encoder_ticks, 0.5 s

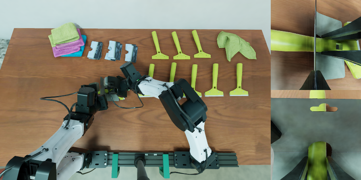R joints 39 131 79 0 -40 -40, 334 160 28, -5 79 -61, 100 5 -1, 23. L joints -10 73 21 2 7 -22, 285 188 57, 60 -21 -77, 8 -95 32, 1. Camera 64 34 794, 34 -1 -94, 0 -100 1
2491,3536,2944,2045,1594,1598,23,1929,2881,2281,2073,2130,1803,1

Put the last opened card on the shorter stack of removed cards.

2429,3429,2894,1953,1549,1530,0,1999,2771,2362,1916,2175,1857,0
